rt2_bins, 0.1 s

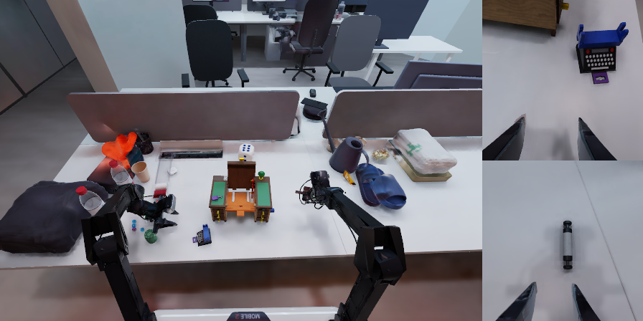R 468 -312 86, 55 -18 -82, -27 -96 3, 32. L 374 291 68, 6 -71 -70, -99 -10 3, 49. Camera -57 29 865, 69 -2 -72, -2 -100 1

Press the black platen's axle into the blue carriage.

0 133 124 124 130 129 127 162 128 128 128 128 128 128 115
